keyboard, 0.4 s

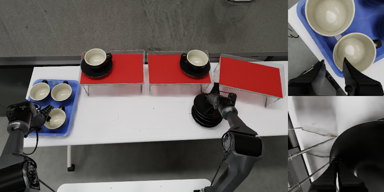R 373 875 487, 10 80 60, -13 60 -79, 0. L -416 819 302, -11 98 14, 55 -5 83, 30. Camera 936, 3 88 48, 100 -3 0

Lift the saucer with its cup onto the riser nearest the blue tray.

R> d1 r9 s1 L> a5 f29 w3
